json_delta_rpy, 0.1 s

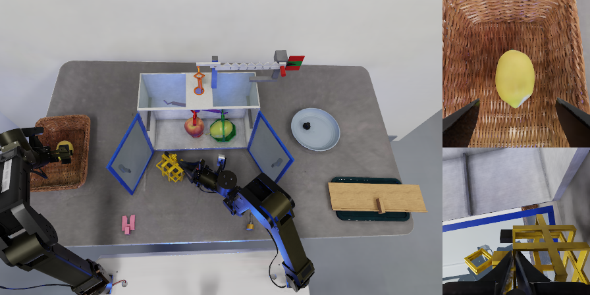R 366 66 92, 52 85 0, -17 10 -98, 2. L 403 487 105, 51 4 -86, 9 -100 1, 74. Camera 7 -18 1002, 42 -6 -91, -3 -100 5

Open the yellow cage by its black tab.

{"right": {"rotation": {"roll": 0.1, "pitch": 0.1, "yaw": 0.0}, "grip": 0.00}}
